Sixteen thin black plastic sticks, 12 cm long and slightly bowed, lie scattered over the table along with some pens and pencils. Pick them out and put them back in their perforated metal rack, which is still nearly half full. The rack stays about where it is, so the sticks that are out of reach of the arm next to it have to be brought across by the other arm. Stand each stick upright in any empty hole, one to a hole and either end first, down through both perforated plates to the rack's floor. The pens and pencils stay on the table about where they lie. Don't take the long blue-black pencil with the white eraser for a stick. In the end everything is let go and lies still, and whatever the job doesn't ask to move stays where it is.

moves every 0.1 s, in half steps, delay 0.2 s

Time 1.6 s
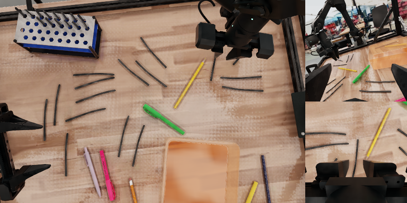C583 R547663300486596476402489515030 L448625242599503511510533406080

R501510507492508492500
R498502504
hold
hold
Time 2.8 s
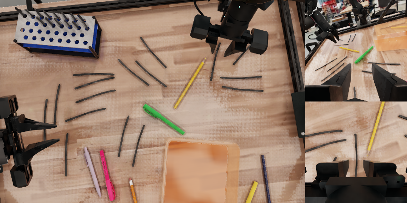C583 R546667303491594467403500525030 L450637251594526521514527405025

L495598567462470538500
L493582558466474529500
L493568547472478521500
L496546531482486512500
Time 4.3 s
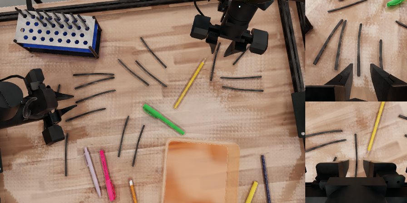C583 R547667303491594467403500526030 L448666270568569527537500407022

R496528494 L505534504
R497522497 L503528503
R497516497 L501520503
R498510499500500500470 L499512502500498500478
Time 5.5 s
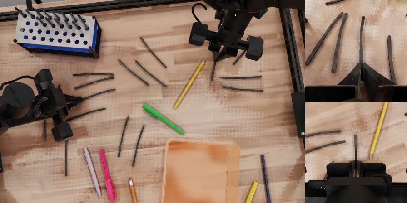C583 R546673301491594466403500526003 L451673272568568528538500407003

R496486505498508499498 L507492509506502502497
R492468509497516501498 L516482520511504505497
R467448532497538501498 L533456545528510516497
R445434548497558501498 L544434565538512527497
R418460569500570500498 L540420574544518545497
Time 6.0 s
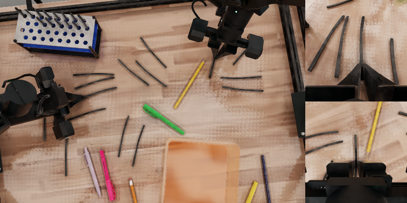C583 R544670303488593466406500533003 L453671275566569530536506407003

R405492579503574499498 L531416576546520556497
R415512572503564499498 L517412568542524566497
R429514559504552502498 L508412562537526570497
R453512539501532503498 L497408553531530576497
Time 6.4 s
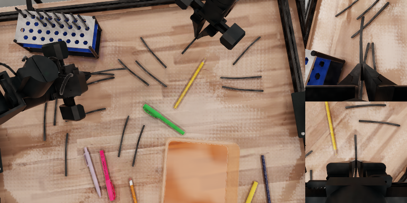C583 R529665316475594476431501573003 L460656289548576543514542410003

R468506523501520503498 L490406548529534580497
R486502512500510500498 L484404543524536582497
R494498504 L481406540519538582497
L476418531512540583497
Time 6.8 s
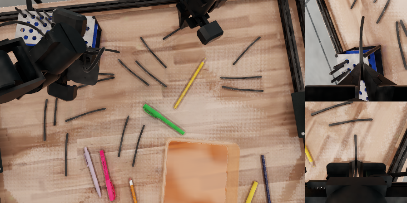C583 R520668323470594483449500586003 L460638300516583553468556424003

L473432528508540584497
L481460529504532571497
L487482529503524558497
L493506521504510532497
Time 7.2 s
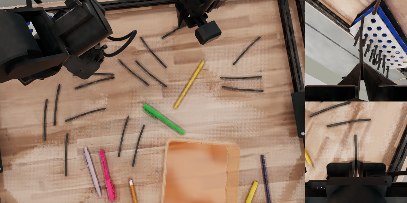C583 R520668323471594483450500586003 L455624306485579560423529443003

L499516513504502510497
L502512505
L502506501
hold
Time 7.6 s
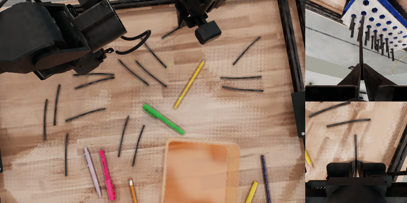C583 R520668323471594483449500586003 L454625310475573563415514450003

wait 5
R499502497501498503498 L497496501
R497508497 L495494502499500502497
R500512500 L497502501
R498512499 L500508500
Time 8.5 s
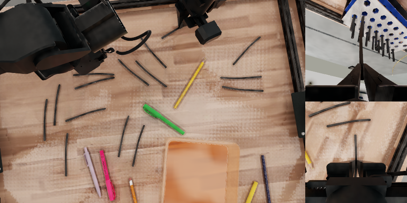C583 R520668323470594483449499586003 L454625310475573563415514449003

R501512498 L500514500
R502512501 L500518500
R502512501 L498526499
R500510500 L500532500
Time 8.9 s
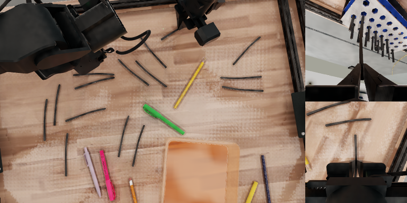C583 R519670323470594483449498586003 L454626310474573563415514449003

R500508500 L500534500
R502508501 L501534498
R501506498 L500534500
R501506498 L501534503
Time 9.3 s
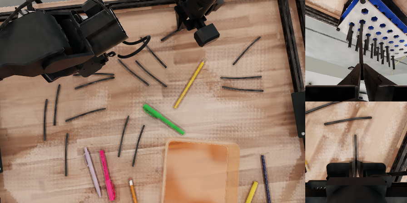C583 R519672323470594484449498586003 L454632310474573563415514449003

R502504501 L506544502495500507497
R502504501 L507558503493500510497
R501504498 L506550502494500508497
L504536502495502507497
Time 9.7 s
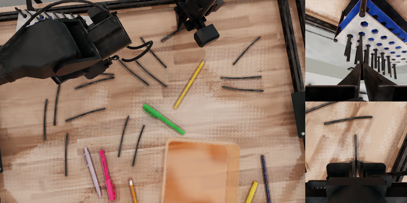C583 R519672323470594483449499586003 L454640311473573562415511449003

L500516500
L500508500
hold
hold
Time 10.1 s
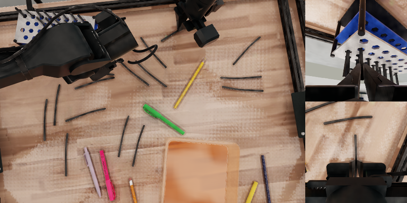C583 R519672323470594483449499586003 L455645311470574561414507449003

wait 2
R502500501500500500514 L498500499500500500514
R502500501500500500514 L500500500502500501508
R502484501500500500510 L502482496500500500505
R504468502 L502466494
R545458491501492498500 L526446489507492475500
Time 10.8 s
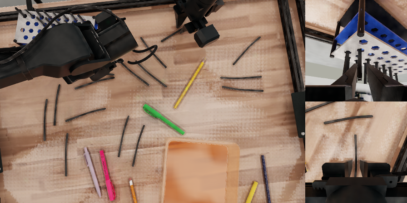C583 R520672323470594483449499586015 L455645311470574561414507450012

R587460479502482496500 L545438487512484451500
R621478467500476496514 L570472495509468428511
R630496460499474497514 L579512508505458417511
R631508458500476500509 L585542515498454414507
